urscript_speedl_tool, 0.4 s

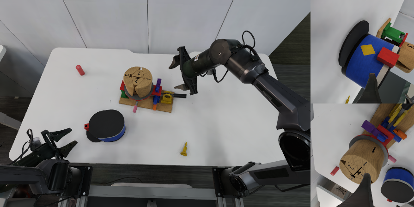R 86 486 353, -46 85 26, 28 41 -87, 71. L -342 658 163, 60 39 70, -9 -83 55, 63. Camera 765, 2 90 44, 100 -2 0

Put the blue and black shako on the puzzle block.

speedl(in_tool([0.000, 0.000, 0.000, 0.00, 0.00, 0.00]), a=5) # right
rq_move(73) # right
speedl(in_tool([-0.004, 0.000, 0.091, 0.01, -0.03, -0.02]), a=5) # left
rq_move(94) # left
